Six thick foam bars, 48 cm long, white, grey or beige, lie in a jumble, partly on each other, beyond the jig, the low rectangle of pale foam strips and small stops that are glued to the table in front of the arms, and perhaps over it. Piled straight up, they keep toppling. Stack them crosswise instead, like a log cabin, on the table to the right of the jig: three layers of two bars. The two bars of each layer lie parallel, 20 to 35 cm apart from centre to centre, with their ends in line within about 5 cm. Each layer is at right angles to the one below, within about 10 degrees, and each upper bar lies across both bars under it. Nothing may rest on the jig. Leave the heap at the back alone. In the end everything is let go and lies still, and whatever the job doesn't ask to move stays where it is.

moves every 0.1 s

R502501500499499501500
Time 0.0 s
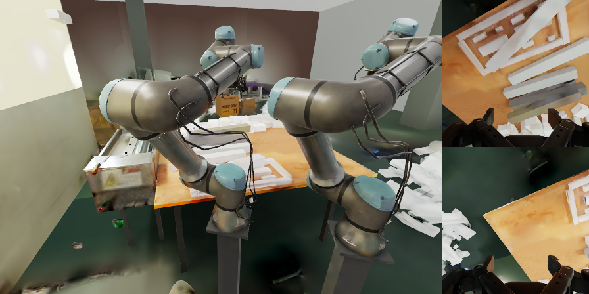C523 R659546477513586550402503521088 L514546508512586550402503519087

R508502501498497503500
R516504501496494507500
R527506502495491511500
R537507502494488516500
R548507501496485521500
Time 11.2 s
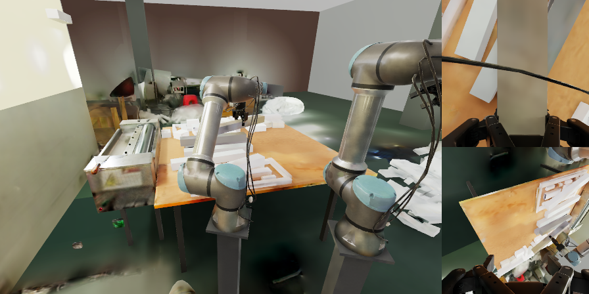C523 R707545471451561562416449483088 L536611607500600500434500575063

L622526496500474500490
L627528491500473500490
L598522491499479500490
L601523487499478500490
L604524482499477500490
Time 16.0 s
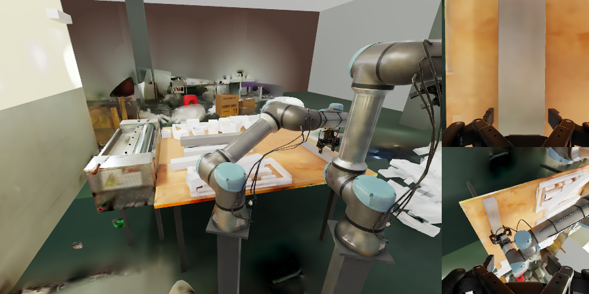C523 R707545471451561562416449483088 L673646557499600500403499477088

L500473500
L500472500
L500477500
L500483500
L500488500
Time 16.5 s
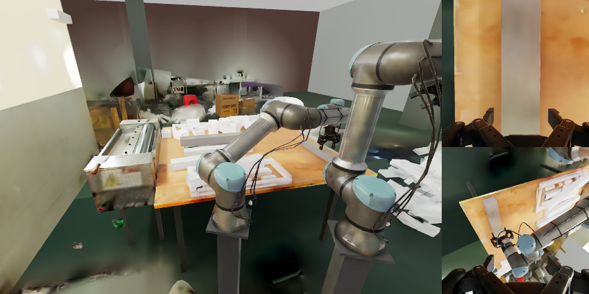C523 R707545471451561562416449483088 L673639557499600500403499477088

L500492500
L500494500
L500496500
L500497500
hold
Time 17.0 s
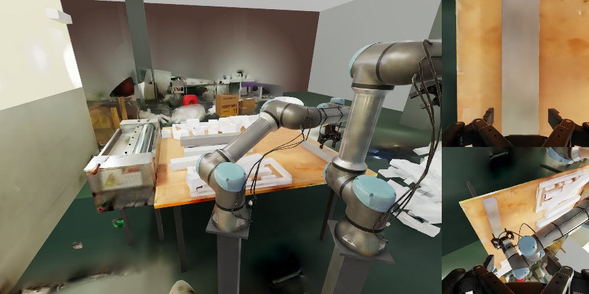C523 R707545471451561562416449483088 L673638557499600500403499477088

hold
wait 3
L498500501
L491497503500502500500
L481491507500505500500
L467484511500508500500
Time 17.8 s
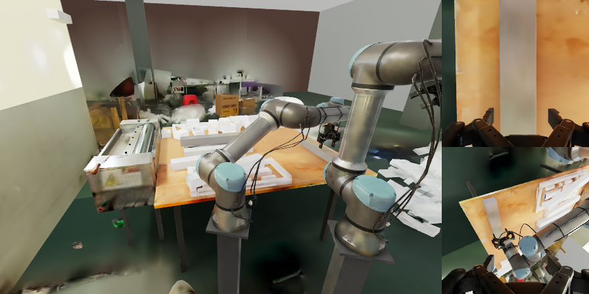C523 R707545471451561562416449483088 L671637558499600500402499478088

L452476514500511500500
L437470516500514500500
L422465516499517500500
L407461515499520500500
L392459511499522500500
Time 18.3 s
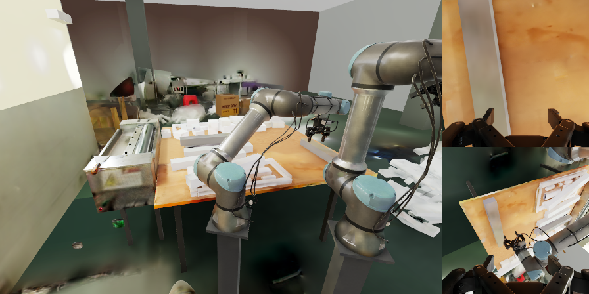C523 R707545471451561562416449483088 L651627562499600500400499493088

L379459504499524500500
L404469501500519500500
L395471494500520500500
L386474486500522500500
L369475476499525500500
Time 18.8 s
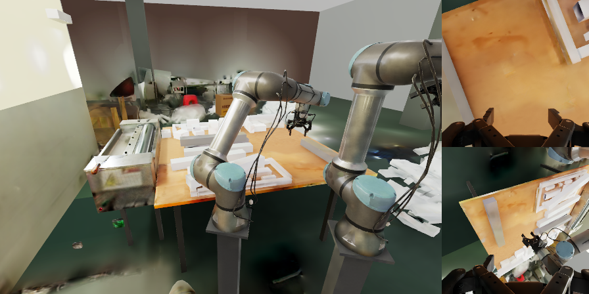C523 R707545471451561562416449483088 L619617562499600500401499516088

L393481479499520500500
L384485469499522500500
L378490459499523499500
L403494465500519499500
L392498454500521499500
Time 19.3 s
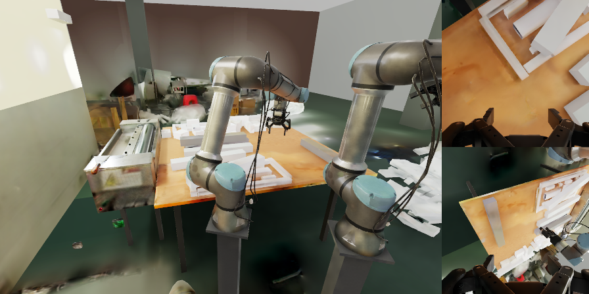C523 R707545471451561562416449483088 L584612552499600499407499538088

L386503444500523499500
L409504453500518500500
L400509443499520500500
L397515434499521500500
L390521424499524500500
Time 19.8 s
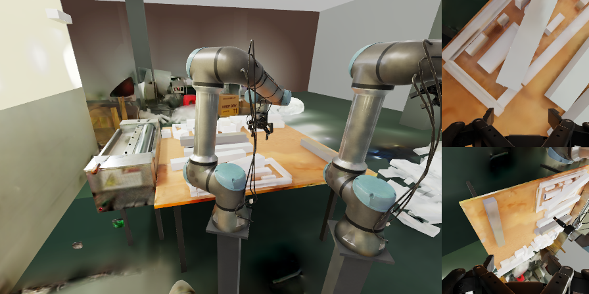C523 R707545471451561562416449483088 L554613536499600499418500557088

L414519437500519500500
L415524432500519499500
L420528430500519499500
L420532426500519499500
L424534424499519499500
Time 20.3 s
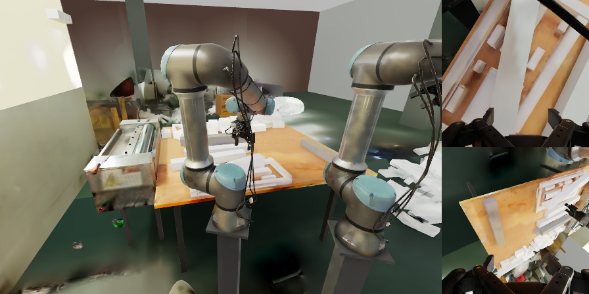C523 R707545471451561562416449483088 L528620514500600499431500572088

L432535428499518500500
L443532436499515500500
L455528448500512500500
L468521462500509500500
L480514476500506500500
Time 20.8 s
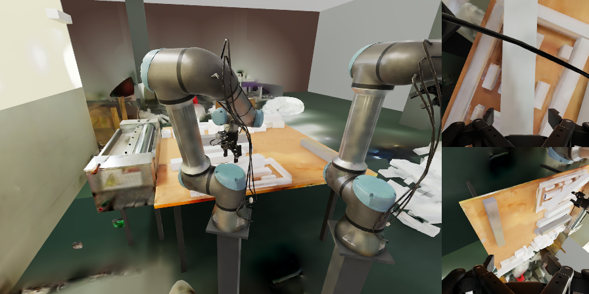C523 R707545471451561562416449483088 L512629496500600499443501582088

L488508486500504500500
L494505493
L497503496
L498502498
hold
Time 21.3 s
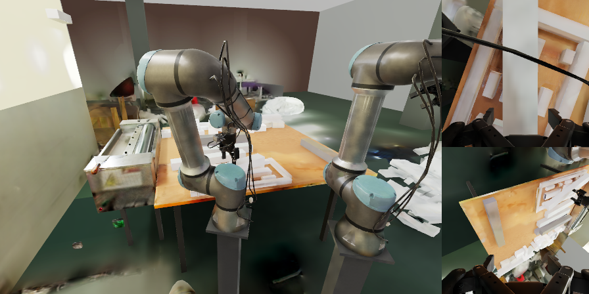C523 R707545471451561562416449483088 L510631494500600499445501583088

hold
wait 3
L501506500
L501512500
L501517500
L500521500
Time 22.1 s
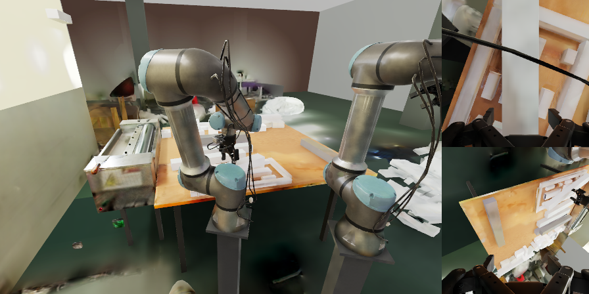C523 R707545471451561562416449483088 L510633494500600499445501584088

L500522500
L500522500
L500521499
L500517499
L500514499
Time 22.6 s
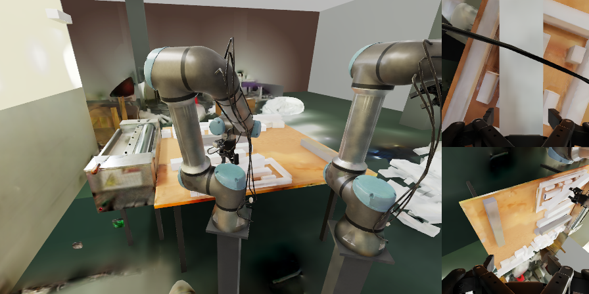C523 R707545471451561562416449483088 L510639493500600499445501584088

L500512500
L501509500500499500460
L501506500500499500460
L501503500500499500460
hold
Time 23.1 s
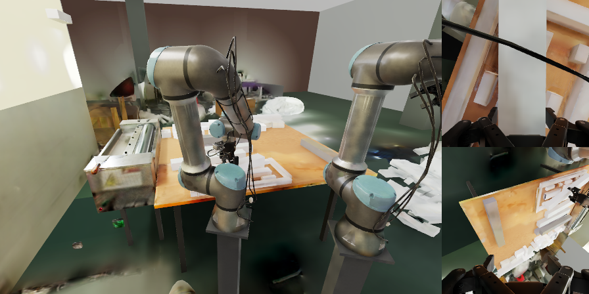C523 R707545471451561562416449483088 L510642493500600499444501583071

L500495500500500500460
L500488500500500500460
L500482500499500500460
L501477500500500500460
L501476500500500500460
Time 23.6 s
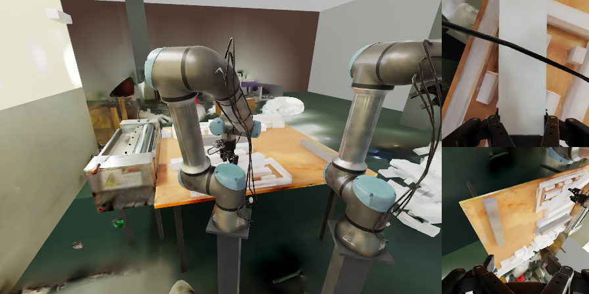C523 R707545471451561562416449483088 L510638493500600499444501583060

L501481500
L500486500
L500491500
L500495501
L500497501
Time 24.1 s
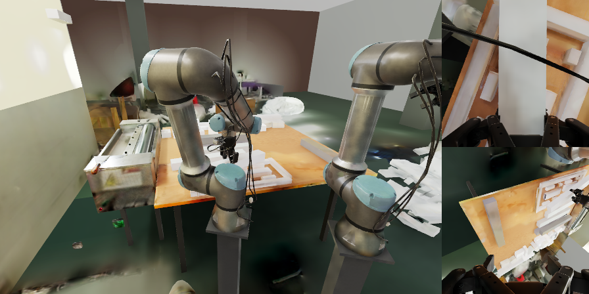C523 R707545471451561562416449483088 L510635493500600499444501583060

L500498501
hold
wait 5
L502500501
L506498506500497500490
L512496512500494500490
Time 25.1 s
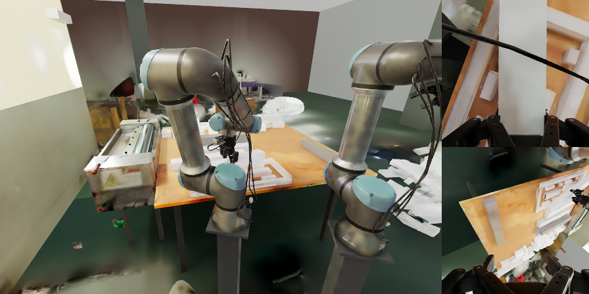C523 R707545471451561562416449483088 L510634494500600499444501583060

L521493521500490500490
L531491530500487500490
L541489538500483500490
L551488545500479500490
L561489551500476500490
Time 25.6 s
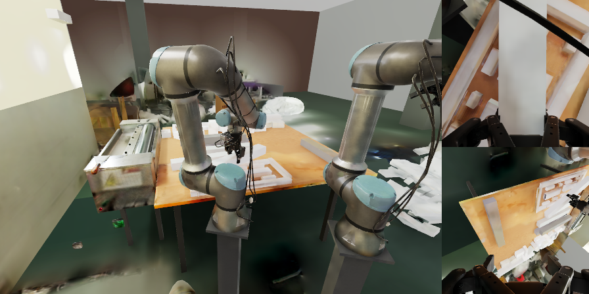C523 R707545471451561562416449483088 L519631503500600499432500574060

L571490555500473500490
L580492558500471500490
L588495559500469500490
L596499558500467500490
L602503556500466500490
